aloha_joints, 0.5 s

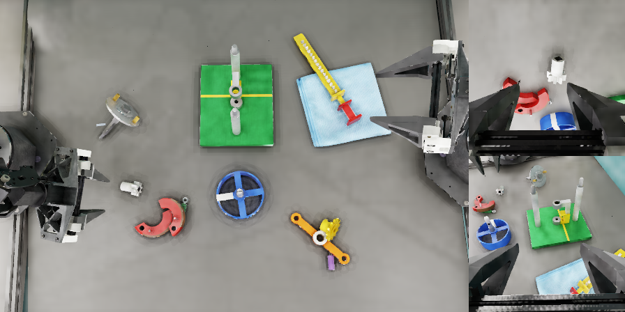R joints -12 -64 72 4 14 -5, 48 -220 227, 17 92 -36, 98 -19 -1, 62. L joints -33 -24 63 -156 -39 -40, -74 249 71, 6 -34 -94, 98 -15 12, 48. Camera -152 -14 805, 20 2 -98, -1 -100 -3
[-0.578, -0.419, 1.100, -2.729, -0.682, -0.695, 0.77, -0.203, -1.118, 1.249, 0.078, 0.245, -0.087, 0.99]

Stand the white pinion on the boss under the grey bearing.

[-0.439, -0.288, 1.151, -2.630, -0.474, -0.670, 0.50, -0.203, -1.118, 1.249, 0.078, 0.245, -0.087, 0.99]
